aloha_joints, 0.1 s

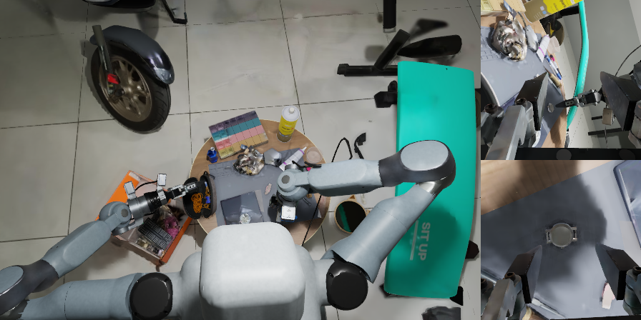R joints -133 -46 74 130 -7 -4 -57, 262 -154 48, -2 1 -100, 21 98 1, 52. L joints 154 0 -78 -114 -116 13 40, 347 136 180, 36 -92 -19, -27 -29 92, 48. Camera 27 14 1258, 34 -2 -94, -8 -100 0
[2.681, 0.007, -1.364, -1.998, -2.030, 0.234, 0.701, 0.47, -2.324, -0.798, 1.296, 2.267, -0.126, -0.067, -0.990, 0.51]

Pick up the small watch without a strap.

[2.690, 0.034, -1.357, -1.985, -2.044, 0.223, 0.716, 0.46, -2.320, -0.789, 1.283, 2.279, -0.152, -0.061, -0.987, 0.52]
